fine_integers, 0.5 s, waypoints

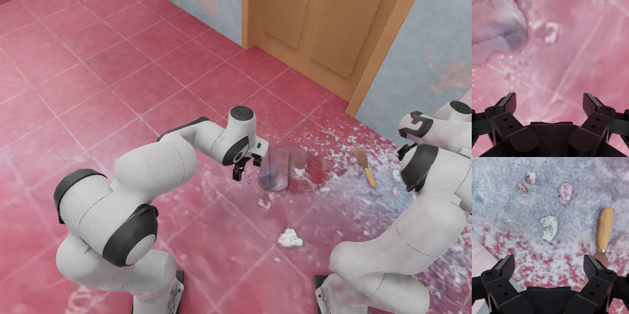R 524 -683 152, 3 -1 -100, -13 99 -1, 85. L 397 36 241, 0 0 -100, -96 27 0, 83. Camera -146 27 1191, 53 3 -85, 3 -100 -1
52392,-68337,15199,-2086,31094,-159,8466,39710,3607,24125,18917,-25063,12,8346

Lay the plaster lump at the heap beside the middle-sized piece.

51690,-68154,15099,-2105,31385,-27,8465,39695,3617,24135,18916,-25061,3,8339
